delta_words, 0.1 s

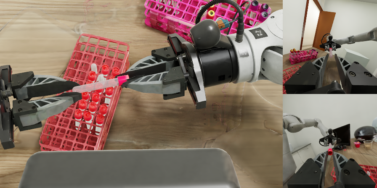R -17 600 317, -97 0 -24, -23 29 93, 13. L -91 599 301, 97 0 23, 22 -29 -93, 25. Camera 842, 1 90 44, 100 -1 0

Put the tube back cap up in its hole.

R tipaway 0 close 13 L left 2 near 1 tipaway 0 open 1
